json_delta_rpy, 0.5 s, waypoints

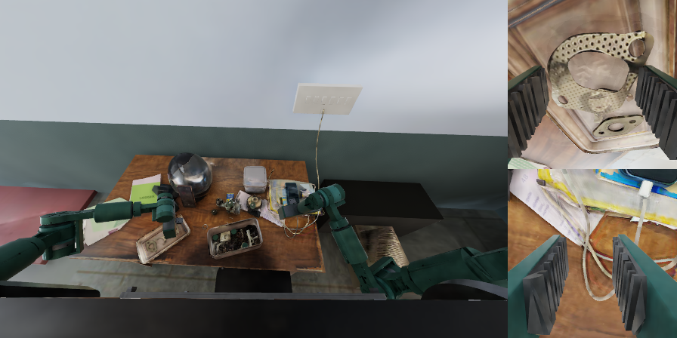R 372 -174 158, 26 5 -96, 21 -98 0, 28. L 332 415 58, -8 26 -96, -95 -32 -1, 56. Base. Camera 61 -1 904, 61 0 -79, 0 -100 0

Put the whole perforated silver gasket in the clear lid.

{"right": {"position": {"x": -0.2, "y": -0.1, "z": -0.3}, "rotation": {"roll": 0.3, "pitch": -0.2, "yaw": -0.6}}, "left": {"position": {"x": 0.3, "y": 7.7, "z": -22.2}, "rotation": {"roll": 0.3, "pitch": -0.2, "yaw": 0.3}, "grip": 0.83}, "base": {"forward": -0.1, "left": 0.1, "turn_left": 0.0}}
